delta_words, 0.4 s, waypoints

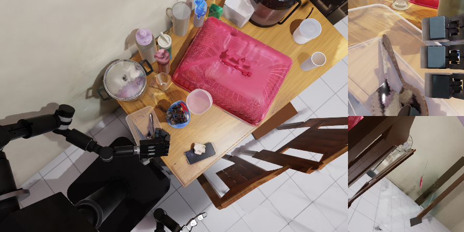R 182 1101 -403, 65 36 67, -71 -1 70, 114, tips -112 -40 144, -162 -174 131, -136 -195 131, -110 -215 123. L -112 1242 7, -24 78 58, 82 -16 55, 22, tips -110 70 127, -96 96 121, -71 113 122, -49 132 117. Camera 1286, 0 99 12, 100 0 0

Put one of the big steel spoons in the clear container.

R right 0i501501500m500500500r500501500 L left 2 up 5 near 2 tipaway 0 close 1i500500500m500500500r500500500
